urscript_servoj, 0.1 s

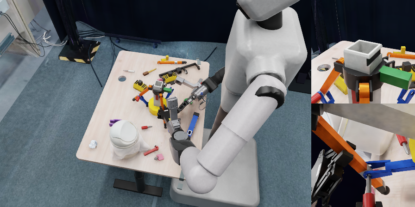R joints -26 17 -20 -74 61 9 47, 252 -25 80, 60 79 -12, 16 -27 -95, 15. L joints -38 42 108 -88 -41 -27 11, 317 -16 121, 45 -83 -33, -88 -47 -2, 12. Camera 214 696 1121, 11 -59 -80, -98 -19 0
servoj([-0.4496, 0.2972, -0.3407, -1.2901, 1.0664, 0.1540, 0.8145]) # right
rq_move(202) # right
servoj([-0.6660, 0.7390, 1.8794, -1.5406, -0.7095, -0.4709, 0.1962]) # left
rq_move(212) # left

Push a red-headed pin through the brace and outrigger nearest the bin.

servoj([-0.4265, 0.3226, -0.3470, -1.2960, 1.0586, 0.1916, 0.8169]) # right
rq_move(255) # right
rq_move(255) # left
